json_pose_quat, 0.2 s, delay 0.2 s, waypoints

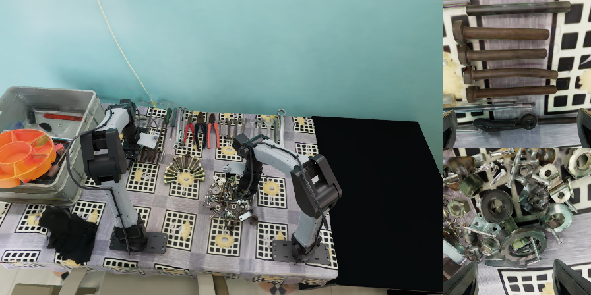R 212 -97 59, -21 5 -98, 94 -26 -22, 61. L 359 364 48, -2 0 -100, -100 6 2, 98. Camera -179 -10 977, 53 2 -85, 6 -100 1
{"right": {"position": [0.212, -0.097, 0.059], "rotation": [0.083, -0.790, -0.603, 0.070], "gripper": 0.061}, "left": {"position": [0.359, 0.364, 0.048], "rotation": [0.011, 0.685, -0.728, -0.007], "gripper": 0.098}}

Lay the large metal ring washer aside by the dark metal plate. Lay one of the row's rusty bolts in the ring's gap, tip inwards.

{"right": {"position": [0.215, -0.099, 0.038], "rotation": [0.081, -0.790, -0.604, 0.069]}, "left": {"position": [0.364, 0.364, 0.031], "rotation": [0.002, 0.685, -0.728, -0.005]}}
